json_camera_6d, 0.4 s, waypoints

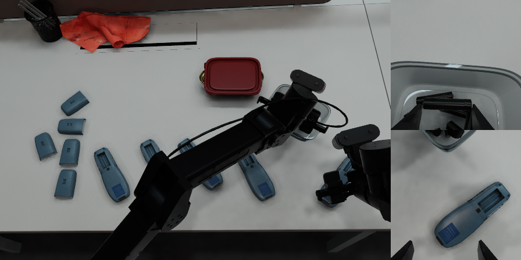R 306 94 758, -3 -8 100, 97 -23 1, 53. L 259 -57 932, 45 -28 84, 84 46 -29, 42. Camera 882, -8 -44 -90
{"right": {"position": [0.306, 0.094, 0.758], "rotation": [-0.228, -0.970, -0.089, 0.973, -0.230, 0.012], "gripper": 0.053}, "left": {"position": [0.259, -0.057, 0.932], "rotation": [0.310, -0.839, -0.448, 0.835, 0.465, -0.293], "gripper": 0.042}}

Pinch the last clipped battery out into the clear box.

{"right": {"position": [0.304, 0.098, 0.761], "rotation": [-0.233, -0.970, -0.067, 0.971, -0.235, 0.031], "gripper": 0.053}, "left": {"position": [0.262, -0.056, 0.943], "rotation": [0.292, -0.834, -0.467, 0.840, 0.457, -0.291], "gripper": 0.038}}
